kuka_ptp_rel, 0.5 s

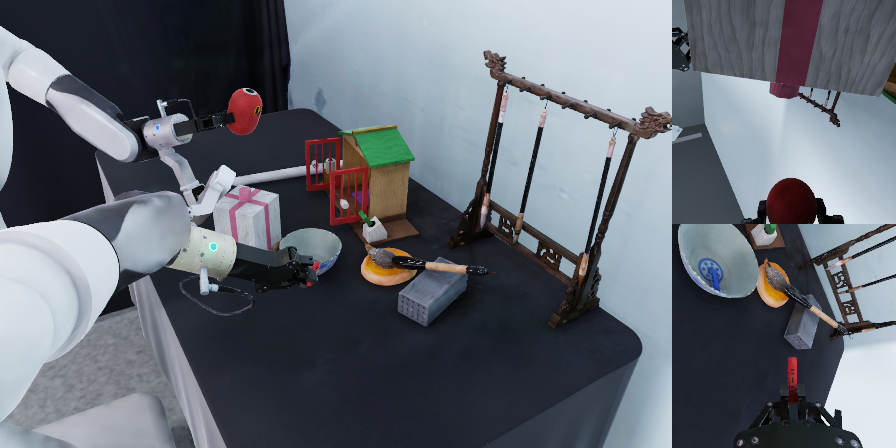R joints 62 71 -102 -131 45 45 -44, 418 -234 128, 84 1 -55, 50 -45 75, 9. L joints -29 57 70 -100 114 46 13, 430 83 261, 60 -73 34, 80 58 -17, 56. Camera 178 -813 621, 38 75 -54, 90 -45 0

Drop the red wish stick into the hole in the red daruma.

R: PTP_REL {A1 6.71, A2 0.12, A3 -7.39, A4 -0.45, A5 -25.85, A6 3.42, A7 16.97}
R: GRIP(0.0)
L: PTP_REL {A1 0.21, A2 -0.01, A3 -0.30, A4 0.04, A5 0.01, A6 -0.06, A7 0.15}
L: GRIP(46.0)
